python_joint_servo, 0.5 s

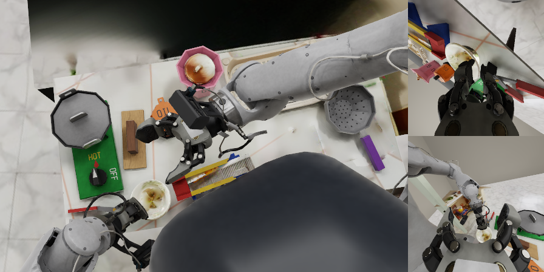R joints -151 60 125 -108 -6 -34 -47, 315 60 344, -13 99 6, 96 14 -26, 103. L joints 64 -25 -34 -121 158 -40 30, 267 162 65, 11 -45 -89, -22 86 -46, 12. Camera 181 19 1011, 19 -9 -98, -44 -90 0
right.servo_j([-2.633, 1.044, 2.186, -1.877, -0.106, -0.589, -0.814])
right.gripper.move(0.103)
left.servo_j([1.120, -0.442, -0.598, -2.119, 2.763, -0.703, 0.519])
left.gripper.move(0.012)

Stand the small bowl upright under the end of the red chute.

right.gripper.move(0.104)
left.servo_j([1.034, -0.459, -0.502, -2.112, 2.760, -0.745, 0.499])
left.gripper.move(0.000)
